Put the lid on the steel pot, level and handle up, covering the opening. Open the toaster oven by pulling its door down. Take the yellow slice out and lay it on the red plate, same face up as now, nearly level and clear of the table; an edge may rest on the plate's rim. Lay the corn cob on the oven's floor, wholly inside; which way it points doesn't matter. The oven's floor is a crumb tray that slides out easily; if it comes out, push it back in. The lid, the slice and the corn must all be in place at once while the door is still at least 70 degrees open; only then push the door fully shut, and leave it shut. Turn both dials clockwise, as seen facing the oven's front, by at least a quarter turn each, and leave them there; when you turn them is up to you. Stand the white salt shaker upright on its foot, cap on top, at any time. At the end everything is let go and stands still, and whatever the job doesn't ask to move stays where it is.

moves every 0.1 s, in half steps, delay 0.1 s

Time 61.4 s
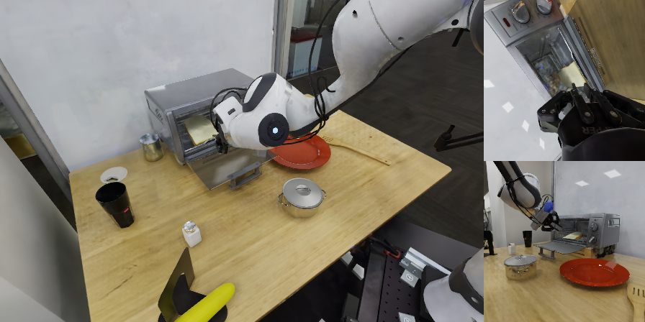C541 R476612420458550575479575438026e581510332

R510484515488528551500
R510484515488528551500
R513486514489528553500
R513486514489528553500
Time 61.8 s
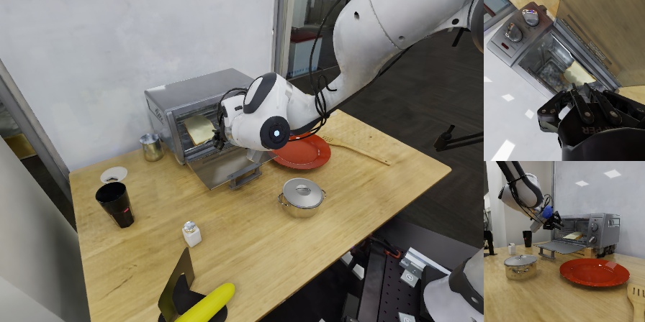C541 R476611423457546578453563438026e582510333

R513488512489526553500
R513486512490526551500
R513486512490526551500
R513486514490526551500
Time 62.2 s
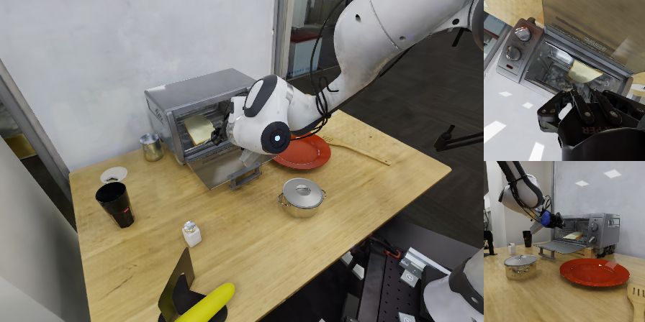C541 R478609426458541581432544442026e582510334

R511486511489526553500
R511486513489526553500
R511486513489526553500
R511486513490526551500
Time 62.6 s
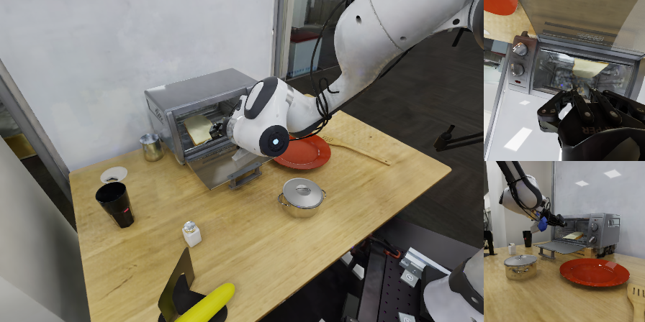C541 R479608428460538583417525449026e583510334

R489494524493520542500
R467502536496514530500
R442510550498510520500
R425516560500506515500
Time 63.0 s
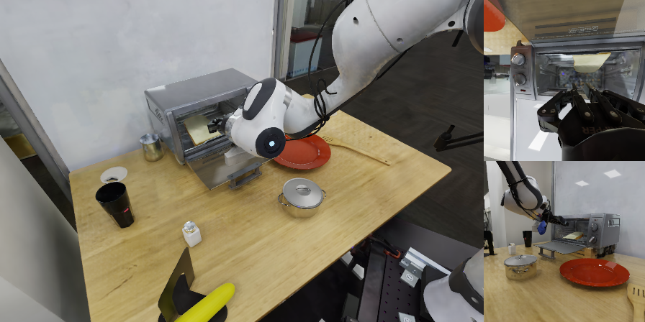C541 R478607431462535586409505458026e582512336

R431518553499504510500
R428522557500504506500
R423522559
R432518551
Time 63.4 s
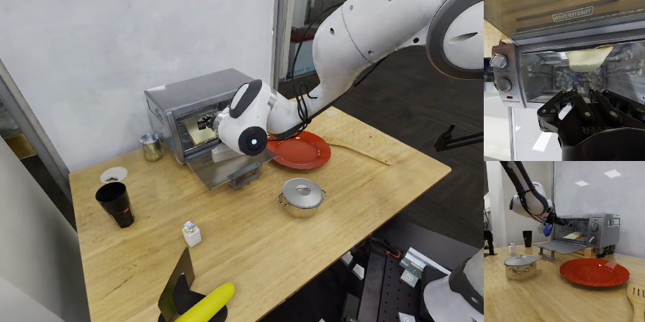C541 R469609438463533587408501460026e576519341

R433520554
R439522554
R453518543
R459518543
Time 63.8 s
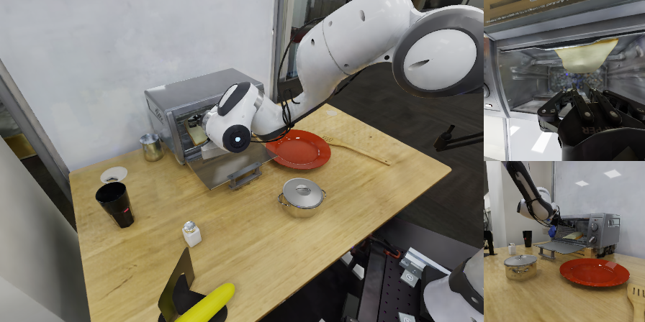C541 R461611445463533587408501461026e571528345

R466516540
R468514539
R477512531
R480512528
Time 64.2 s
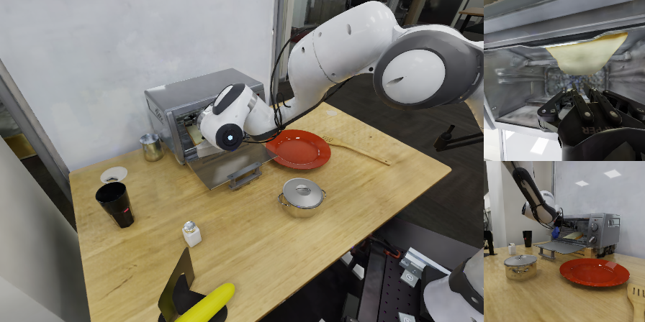C541 R457613450463533587408501461026e568534348

R481510524
R483508522
R483508522
R483510522
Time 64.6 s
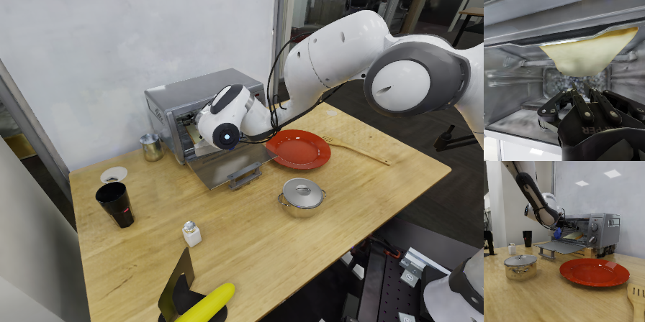C541 R455614452463532587408501460026e567537350

R485510523
R489510518
R492506514
R495504509
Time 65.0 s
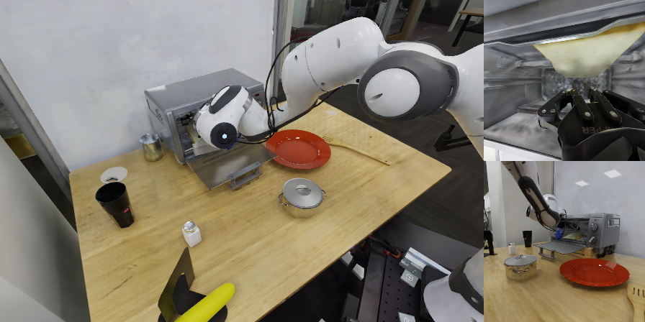C541 R453615454463532587408501460026e566541351

R496502507
R498502506
R498502506
R500502506
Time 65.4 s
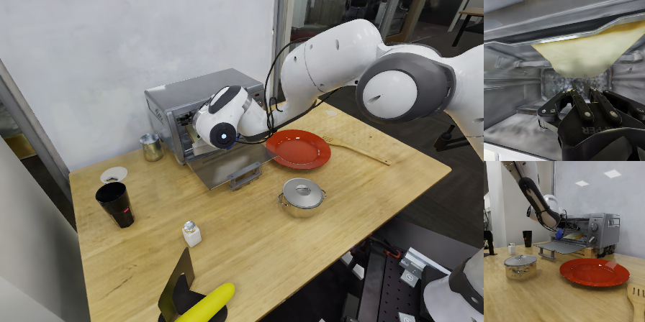C541 R452615455463532587408501460026e566541351

R500502506
R500504506
R500504506
R499504504
R499502504
R499502504
R500502506
R500502506
R500502506
R500504506
R501504504
R501504504
R499502504
hold
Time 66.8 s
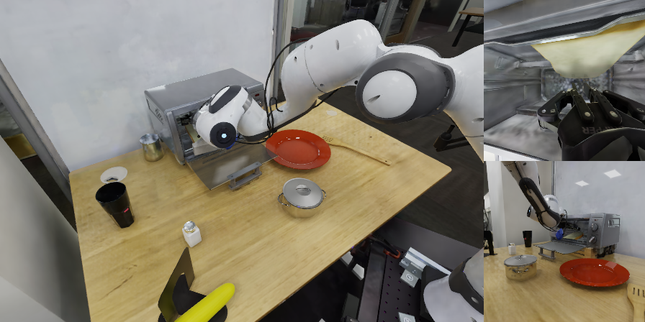C541 R452616455463533587408501460026e566542352

hold
hold
hold
hold
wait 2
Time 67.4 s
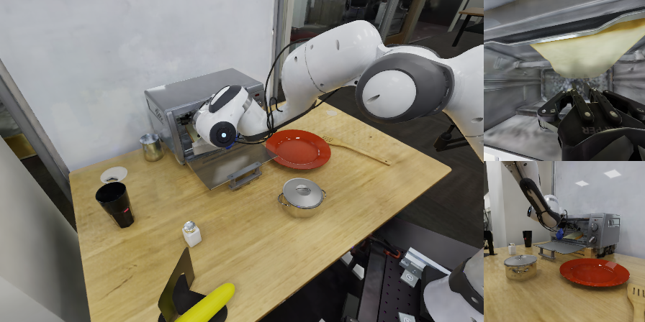C541 R452616455463533587408500460026e566542352

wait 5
R500510500
R500520500
R499528502
R499532502
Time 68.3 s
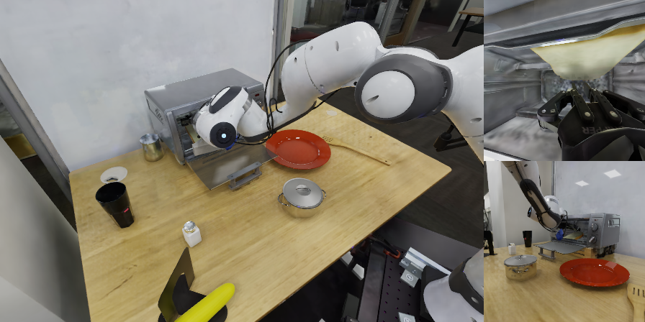C541 R452617455463533587408500460026e566543352

R497530503
R497526503
R497520503
R496518501
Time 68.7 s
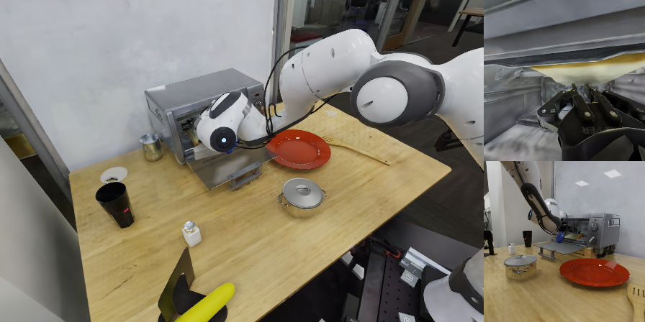C541 R452622455463535586408501461026e566546353

R499516498
R502514492
R506512487
R509512482
